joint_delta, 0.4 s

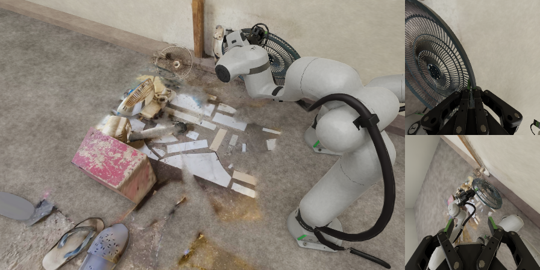R joints 0 -63 -6 -95 0 75 46, 131 -284 782, 68 4 -73, -54 -65 -54, 91. L joints -32 -1 -5 -118 -93 115 29, 381 -308 469, -22 -96 -16, -6 -15 99, 8. Camera 273 738 1233, 19 -53 -83, -94 -34 0

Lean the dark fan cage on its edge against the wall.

L459501448561574645382492
